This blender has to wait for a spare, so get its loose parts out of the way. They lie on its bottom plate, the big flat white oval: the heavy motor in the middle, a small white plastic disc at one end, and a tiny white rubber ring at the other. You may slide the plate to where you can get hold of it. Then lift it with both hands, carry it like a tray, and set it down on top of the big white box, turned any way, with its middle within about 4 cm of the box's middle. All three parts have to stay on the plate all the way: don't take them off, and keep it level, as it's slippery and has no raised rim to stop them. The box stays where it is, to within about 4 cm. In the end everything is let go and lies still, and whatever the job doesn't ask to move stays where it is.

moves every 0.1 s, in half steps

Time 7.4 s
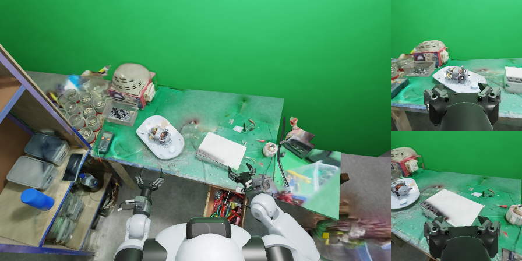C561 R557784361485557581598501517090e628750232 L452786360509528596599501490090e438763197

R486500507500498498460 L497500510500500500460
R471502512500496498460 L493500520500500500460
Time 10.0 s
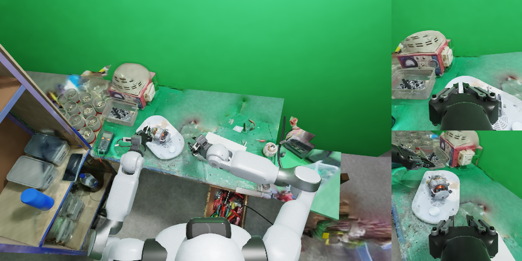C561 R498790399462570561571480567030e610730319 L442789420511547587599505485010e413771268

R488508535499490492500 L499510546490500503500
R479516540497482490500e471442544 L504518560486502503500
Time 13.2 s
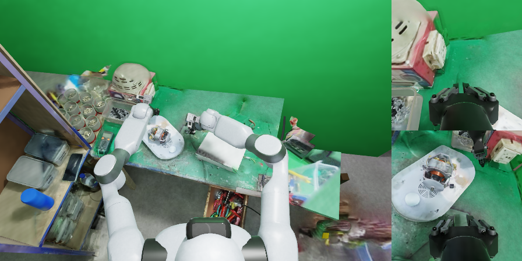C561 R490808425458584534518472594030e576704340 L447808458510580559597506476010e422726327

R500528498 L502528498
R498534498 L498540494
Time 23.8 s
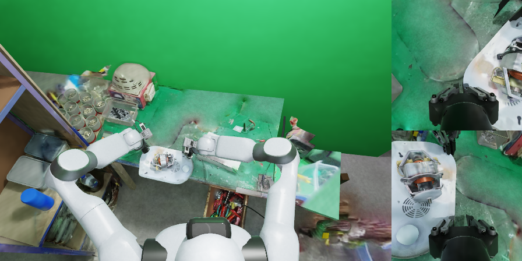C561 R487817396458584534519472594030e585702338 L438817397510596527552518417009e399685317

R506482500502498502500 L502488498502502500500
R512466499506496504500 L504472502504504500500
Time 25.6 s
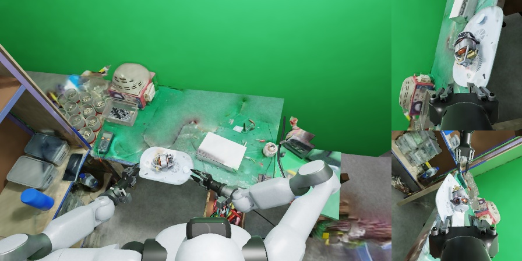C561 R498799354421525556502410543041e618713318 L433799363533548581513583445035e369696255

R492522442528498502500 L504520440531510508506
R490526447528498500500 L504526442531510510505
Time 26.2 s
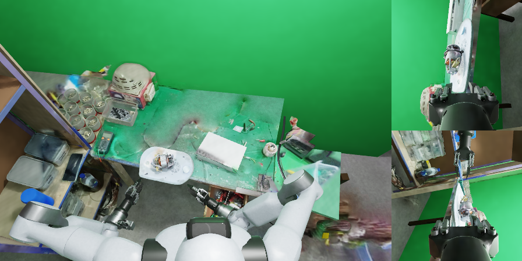C561 R494808340421511561500402518046e611733316 L436806348537525589503596472044e375704282

R480518499518508497500 L511520491524504506500e517570521
R477524490514504497500 L515530485518504505500
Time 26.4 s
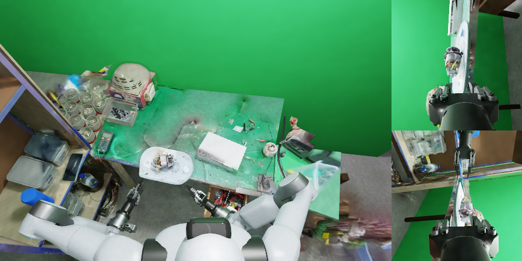C561 R492811339423509563499401513046e609738315 L438809346538519590501598479044e376711284

R488514497510504497500 L508520493512502503500
R491508509508506497500 L508514501512502503506
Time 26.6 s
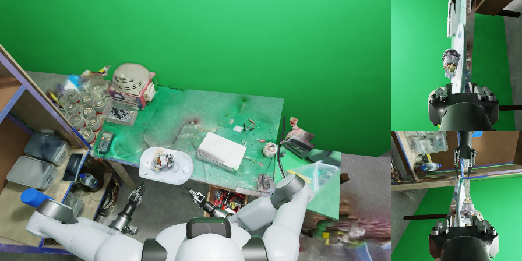C561 R491812338424508564498401510046e607741315 L439811345539516591500598483045e378716286

R489508511506506498500 L505512508512500503506e501538480
R489508513506504500500 L507514508510500503500e496534470
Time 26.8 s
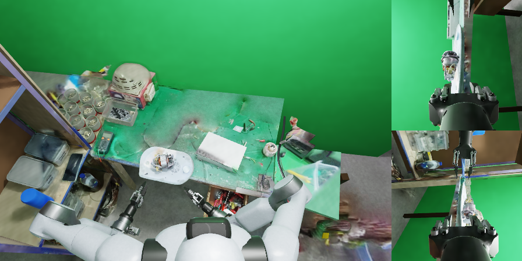C561 R490814339425508565497400509046e605743314 L441813345539514591499599485049e379720285

R491506513506504500500e495520488 L497508510510498503500
R493506513506506498500e497520486 L503506508510502501500
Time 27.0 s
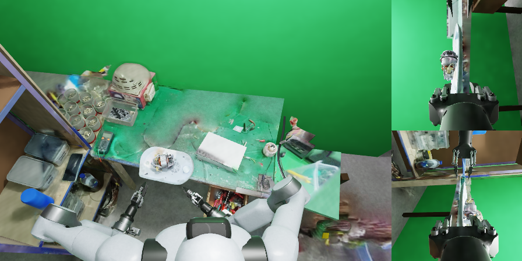C561 R489815339426508567496400507046e605745313 L441814345539511591499599488049e379722283

R493506513506506498500 L505506510508502501500
R491506511506504498500 L503510508508500503500e500526476
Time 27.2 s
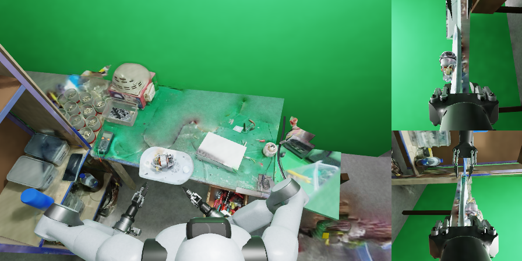C561 R488816340427508568495400506046e604747312 L442815345540510591498599490049e380725283

R495502510 L501502508508500501500e494520464
R499498508 L490498507
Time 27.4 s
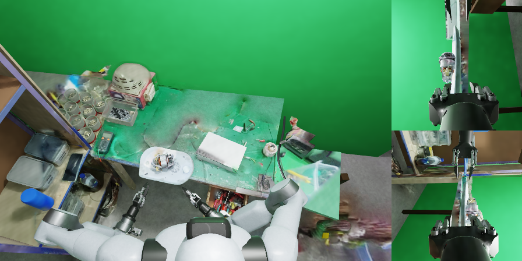C561 R488817340427508568495400505046e603748312 L442816345539509592498600491049e379727280

R501494508 L493494509
R501494508 L496494506
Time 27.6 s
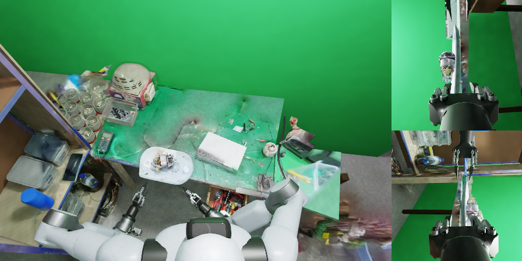C561 R488817340427508568495400505046e603748312 L442816346539508592498600492049e379727280

R501494508 L496494506
R499494508 L496494506
R499494508 L496494506
R501494508 L496494506
R501494508 L498496504
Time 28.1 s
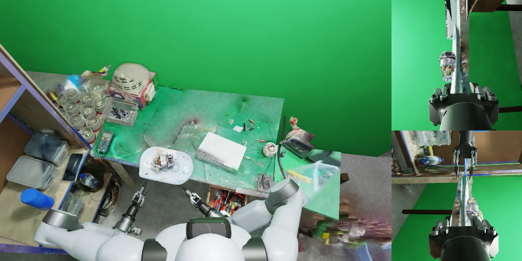C561 R488817340427508568495400505046e603748312 L442816346539508592498600492049e379727280

R501494508 L498496502
R501494508
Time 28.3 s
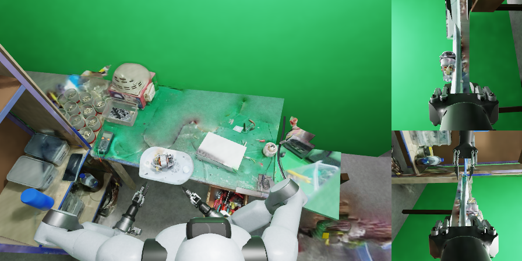C561 R488817340427508568495400505046e603748312 L442815346539508592498600493049e379727280

R501494508
R500494506
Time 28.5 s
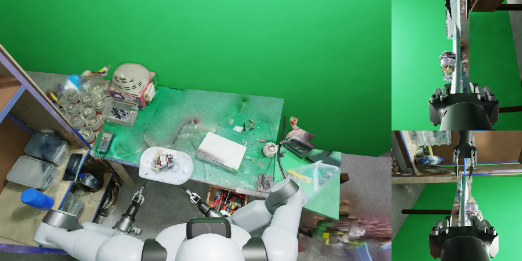C561 R488816340427507568495400505046e603748312 L442815346539508592498600493049e379727280

R500496504
hold
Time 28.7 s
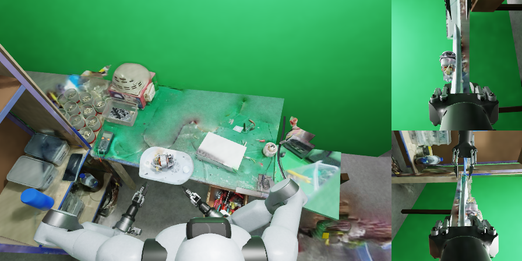C561 R488816340427507568495400505046e603748312 L442815346539508592498600493049e379727280

hold
R493500509502504502500 L505500508
R487500515502508502500 L507502516502500500500
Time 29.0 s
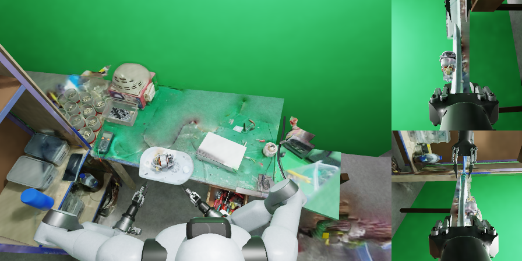C561 R487816342429506570496400504046e602749311 L442815347539507592498600493049e379727280

R477502520502512504500 L512502527504498500500
R476504524504514504500 L514504529506498498500e505524488
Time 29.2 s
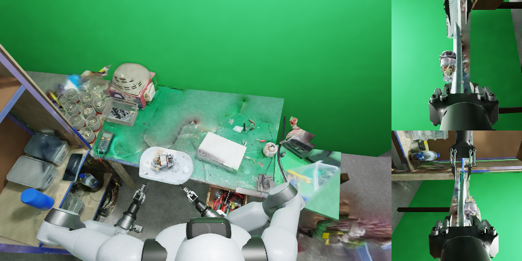C561 R483815344431503572497400502046e603754307 L443815350539505592498600495049e380728280

R487506517502512502500 L511502519e501520478
R499510520498514502500 L503506514
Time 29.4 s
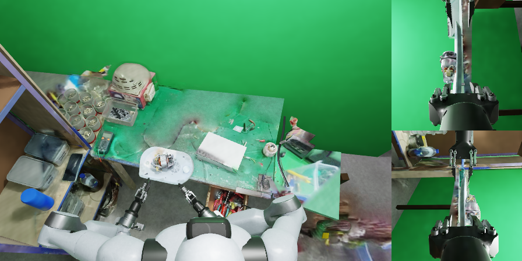C561 R483816345434503575498400502046e605760297 L444815352539504592499600496049e380730279

R487502519502510502500 L505504516502498500500
R489504515502508502500 L509504515
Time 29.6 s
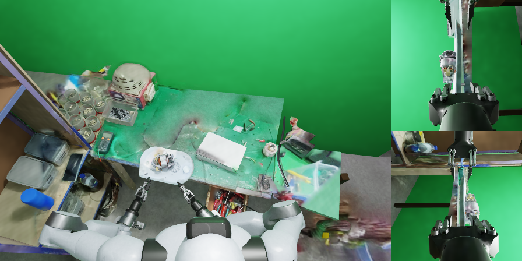C561 R481816347437502577499400501046e604764292 L445816354538503592499600497049e381731279

R491504513502508502500 L507504512502500498500e501516484
R491502509e490522469 L503504508e499514478
